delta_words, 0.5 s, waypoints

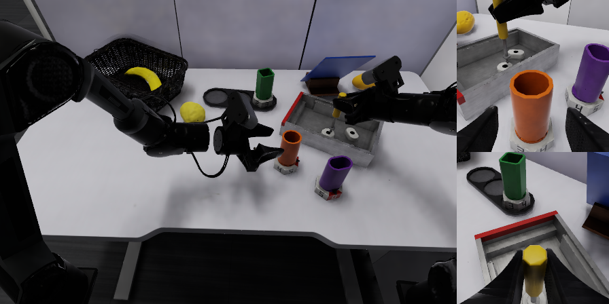R 255 406 481, -55 45 70, 79 -1 62, 16. L 90 436 384, 91 32 24, 26 1 -97, 54. Camera 536, -1 77 63, 100 1 0

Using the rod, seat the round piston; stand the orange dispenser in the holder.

R right 0 tipaway 0 close 16 L right 7 down 1 tipnear 1 cw 1 tipright 1 open 1
